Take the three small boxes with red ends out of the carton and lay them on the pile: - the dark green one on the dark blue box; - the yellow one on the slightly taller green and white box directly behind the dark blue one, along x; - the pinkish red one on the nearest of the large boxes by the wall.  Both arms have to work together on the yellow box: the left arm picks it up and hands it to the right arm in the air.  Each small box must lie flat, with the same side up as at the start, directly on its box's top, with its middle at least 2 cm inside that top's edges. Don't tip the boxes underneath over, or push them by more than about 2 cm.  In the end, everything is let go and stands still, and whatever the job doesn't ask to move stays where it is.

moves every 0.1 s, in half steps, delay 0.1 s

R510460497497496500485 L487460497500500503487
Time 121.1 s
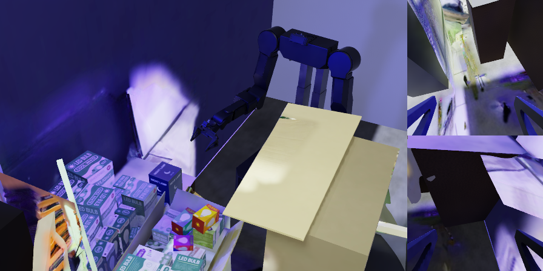C534 R490855746437552442426483565099e563831839 L596853655454553429423516562099e675831742

R521420491494492499485 L470420499499502506486
R523382487488490505493 L457378492495504512492
R519382492488492505500 L450362487493506516500
R518384493490492503500 L453370490493504514500
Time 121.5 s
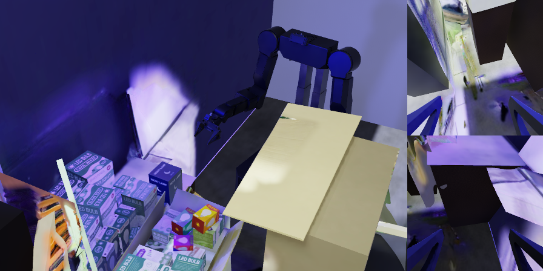C534 R495842744442553438422487562084e562831839 L593841655453554430423514563085e673831739

R519382492490492503500 L456380494495504512500
R514374489487492506500 L453378497496504514500
R514370486485492507500 L455376498496504514500
R514374489487492506500 L452374498496506514500
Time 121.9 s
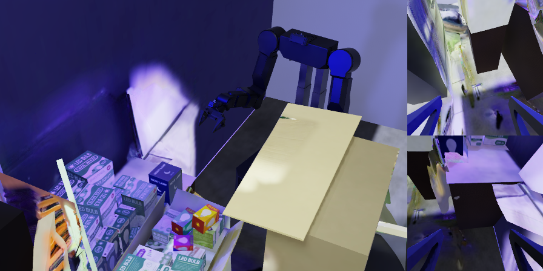C534 R501821742448551432418492557084e559830837 L586818652450550430423510563085e665828731

R517376489488490505500 L453378500496506514500
R515374490487492506500 L455378498495506512500
R518374490487492506500 L454380501495506512500
R521380491488492505500 L454380501495506512500
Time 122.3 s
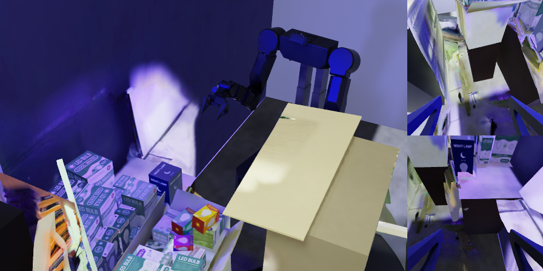C534 R506800740453548426414495551084e552828830 L580796650446547430423507564085e654823722

R521380491487492506500 L453382505497506513500
R522378489485492504500 L454382504497506513500
R524382488487490503500 L454382504495506512500
R527380486485490504500e427454449 L456384503496506511500
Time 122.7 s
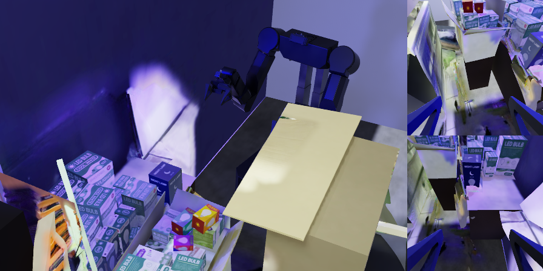C534 R509782738457545422412498547084e545824822 L574778650442543430424503565085e644817714

R527382488487492503500e421444454 L456390503498506510500
R519428495495492507500 L466434502499506506500
R507466496495496507500 L478480505
R506504501 L487512506
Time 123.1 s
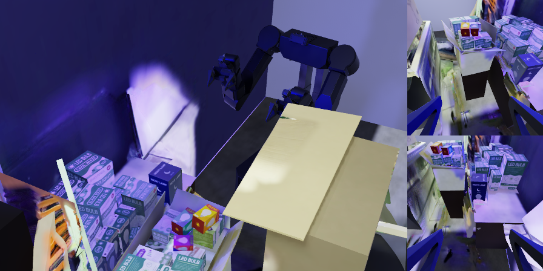C534 R512764736460539417410501543084e534816813 L570759649439537430425501566085e635808707

R504506502 L487512506
R504506502 L488510507
R504506502 L488510507
R504506502 L489508506
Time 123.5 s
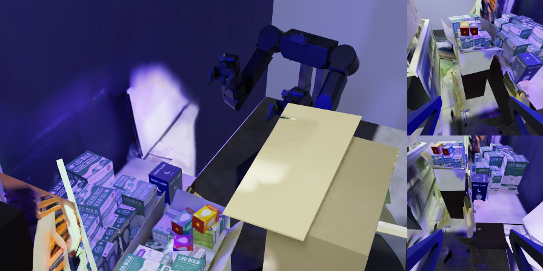C534 R512765736461539417410500543084e534816813 L569760649439538431425500566085e635807706

R504502502 L494506505
L498504501
hold
hold
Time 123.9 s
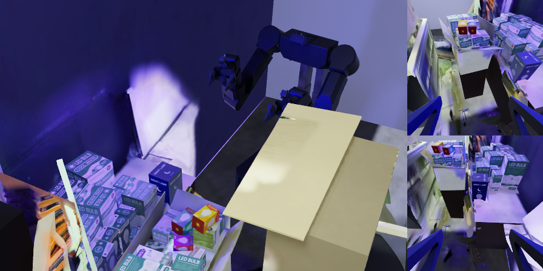C534 R513765736461539417410500543084e533816813 L568760650438539432426500567085e634808706

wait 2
B505500501
B510499501
B515499502
B519499502
B520498502
B521498502
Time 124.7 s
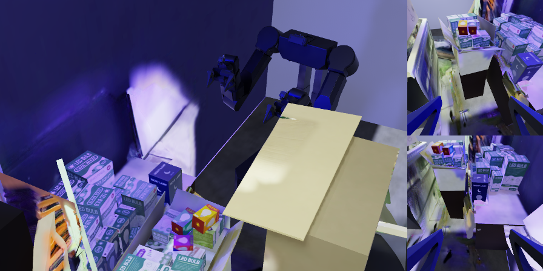C534 R511765733461539417409500542084e531816811 L566760647438539431426500567085e633808704

B520498502
B520498502
B520498502
B520498502
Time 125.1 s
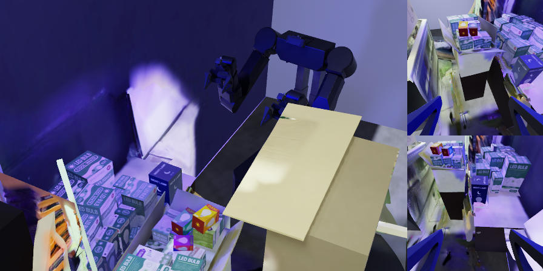C534 R508765729461539417409500542084e528816806 L564760643439539431425500566085e630808700

B521498503
B521497503
B521497502
B521497502
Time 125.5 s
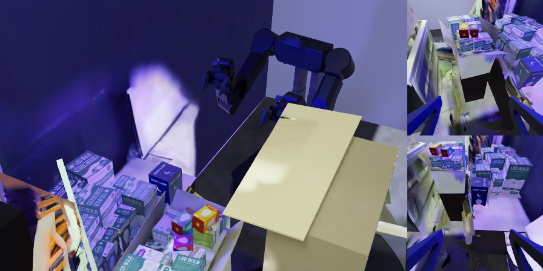C534 R505765724462539416409500542084e524816802 L561760638439539431425500566085e627808696

B521498502
B520498502
B520498502
B520498502
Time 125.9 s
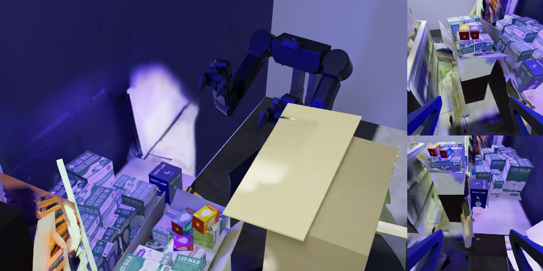C534 R502765721462539416409500541084e521816798 L558760635439539431425500566085e624808693

B520497502
B520497503
B521497503
B521498502
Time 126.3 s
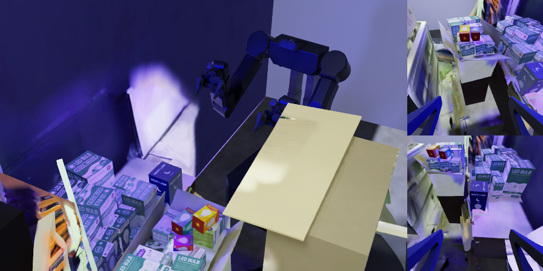C534 R499765717462539416409500541084e518816794 L556760631440539430424500566085e621808689

B521498502
B521498502
B520498502
B520498502
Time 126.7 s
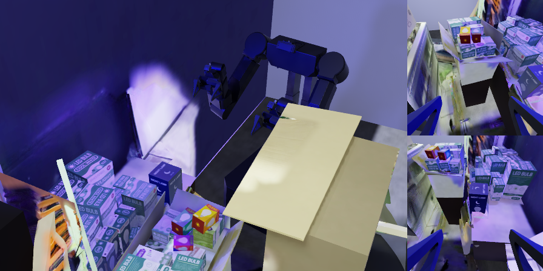C534 R496765712463539416409500541084e515816790 L553760627440539430424500565085e618808685

B520497502
B520497502
B521497503
B521498502
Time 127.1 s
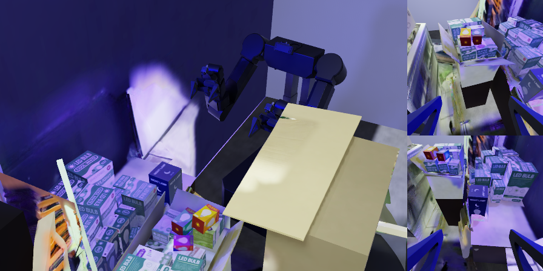C534 R493765708463539416408500540084e511816786 L550760623440539430424500565085e615808682

B521498502
B520498502
B520498502
B520497503
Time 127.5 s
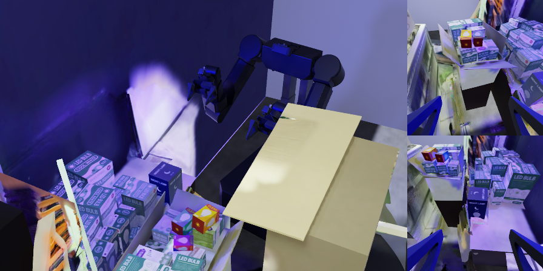C534 R489765703463539416408500540084e507816781 L547760618440539430424500565085e612808677

B520497503
B521497502
B521498502
B521498502
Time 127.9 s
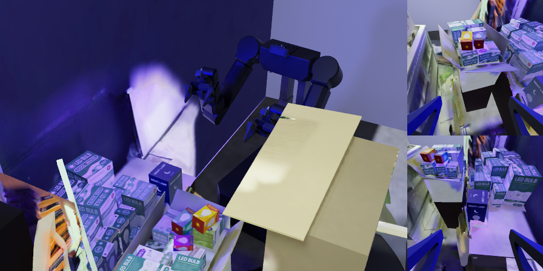C534 R487765699464539415408500539084e505816777 L545760614441539429423500564085e610808674

B521498502
B520498502
B520498502
B520497503
